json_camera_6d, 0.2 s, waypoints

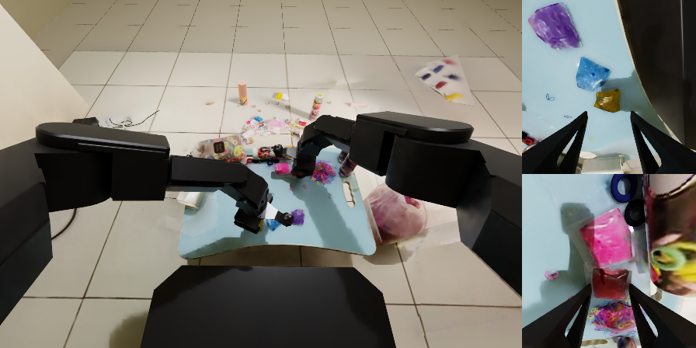R 141 -16 750, -4 50 86, 20 -84 50, 55. L -17 130 619, 2 52 85, -41 78 -47, 64. Base. Camera 646, 1 -52 -86
{"right": {"position": [0.141, -0.016, 0.750], "rotation": [-0.978, -0.194, 0.072, 0.204, -0.842, 0.499], "gripper": 0.055}, "left": {"position": [-0.017, 0.130, 0.619], "rotation": [0.913, 0.335, -0.232, -0.407, 0.783, -0.471], "gripper": 0.064}, "base": [0.000, 0.000, 0.000]}

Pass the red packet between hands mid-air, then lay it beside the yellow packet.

{"right": {"position": [0.139, -0.013, 0.751], "rotation": [-0.978, -0.198, 0.064, 0.203, -0.840, 0.503], "gripper": 0.049}, "left": {"position": [-0.017, 0.130, 0.619], "rotation": [0.913, 0.336, -0.233, -0.408, 0.783, -0.470], "gripper": 0.065}, "base": [0.000, 0.000, -0.002]}
